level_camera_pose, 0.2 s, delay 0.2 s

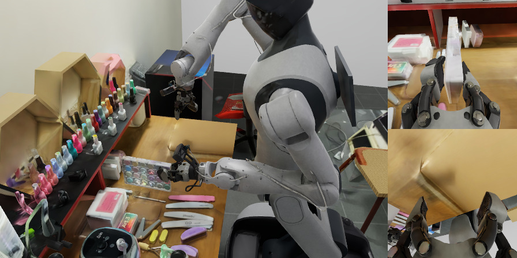R -46 746 1154, -4 100 4, 70 0 72, 95. L -126 776 812, -97 12 20, 20 1 98, 25. Camera 890, 0 58 81, 100 0 0
R489687538496600504570500572095 L468694453403512520520501598025

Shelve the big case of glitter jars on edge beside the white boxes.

L467694454403513519519500598000
